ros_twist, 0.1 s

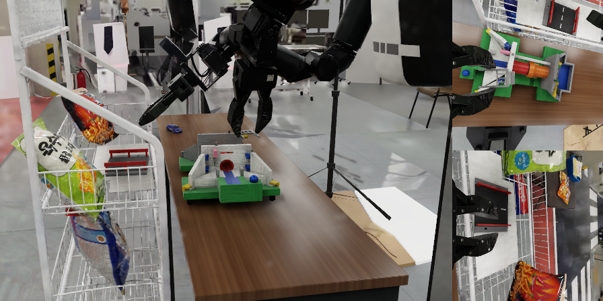R 648 -271 135, 76 -7 -65, -9 -100 0, 30. L 428 21 166, 2 -32 -95, -100 -9 0, 39. Camera 698 1046 438, -20 -94 -29, -98 21 0

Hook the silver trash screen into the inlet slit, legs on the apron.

right_twist: {linear: {x: 0.000, y: 0.000, z: 0.000}, angular: {x: 0.00, y: 0.00, z: 0.00}}
right_gripper: {position: 0.029}
left_twist: {linear: {x: 0.073, y: 0.060, z: -0.008}, angular: {x: 0.09, y: -0.06, z: -0.21}}
left_gripper: {position: 0.020}
